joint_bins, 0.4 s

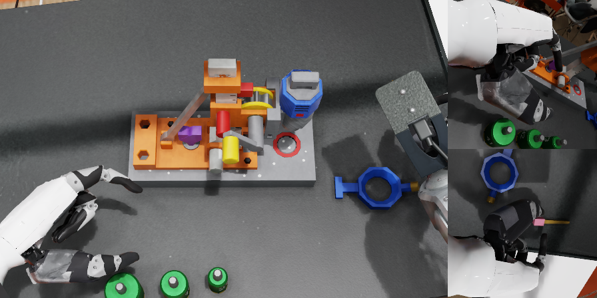R joints -33 -33 21 19 20 52 -29, 410 -248 53, 56 28 -78, 46 -89 2, 33, tips 11 79 184, 0 128 183, -11 82 116, -28 85 117, -46 87 119. L joints -23 56 -39 34 -29 -45 -24, 294 106 127, -6 -90 -42, -97 15 -18, 61, tips 6 -63 187, -4 -142 182, -16 -83 118, -33 -83 117, -51 -87 118. Camera 94 36 769, 39 -5 -92, -14 -99 0

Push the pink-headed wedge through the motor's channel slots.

118 132 134 149 124 124 133 79 128 128 128 128 128 128 128 128 128 128 128 128 128 128 128 133 121 128 134 121 126 127 171 128 128 128 128 128 128 128 128 128 128 128 128 128 128 128
